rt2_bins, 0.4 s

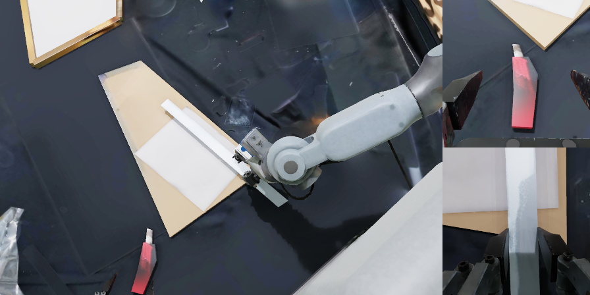R 338 -58 49, 28 5 -96, 14 -99 0, 29. L 307 324 106, 51 -63 -58, -78 -63 0, 86. Camera 143 200 1126, 26 -22 -94, -64 -77 0

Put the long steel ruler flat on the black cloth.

0 136 62 121 129 127 125 219 126 130 136 129 128 129 28
